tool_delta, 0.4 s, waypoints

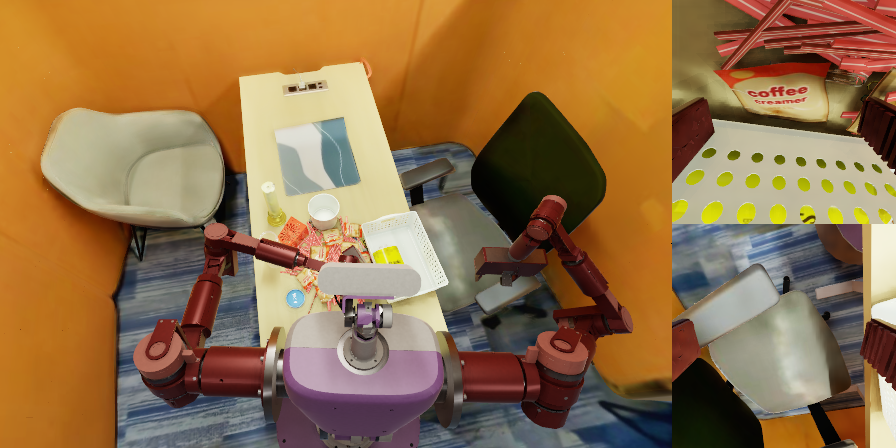R 470 1059 389, 2 100 -2, -100 3 5, 92. L 118 1193 433, 29 94 17, -48 -1 88, 83. Camera 1225, 0 88 47, 100 0 0

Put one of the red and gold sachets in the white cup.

R500500500500500500500 L501500507500500500500
